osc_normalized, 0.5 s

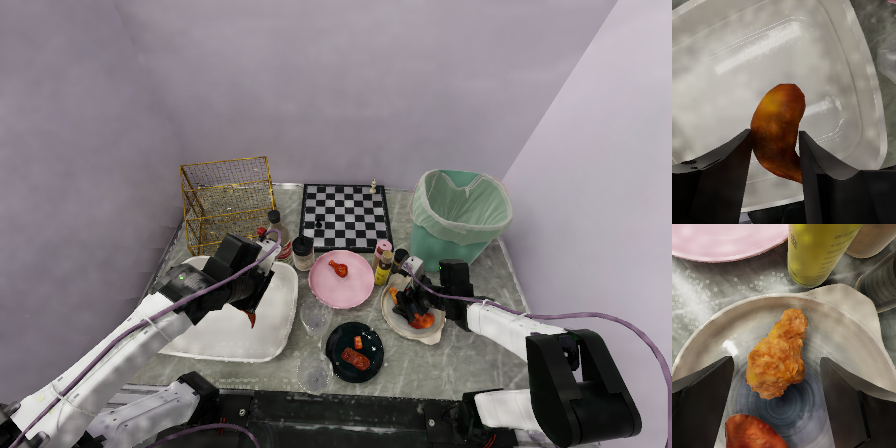R 293 -176 35, 44 64 -63, 82 -57 -1, 71. L 221 219 168, 54 -10 -84, -42 -89 -16, 37. Camera -75 20 809, 63 1 -77, 4 -100 3

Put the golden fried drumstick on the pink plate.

[0.001, -0.003, 0.005, 0.000, 0.000, 0.000, -0.60, 0.000, 0.000, 0.000, 0.000, 0.000, 0.000, 0.24]
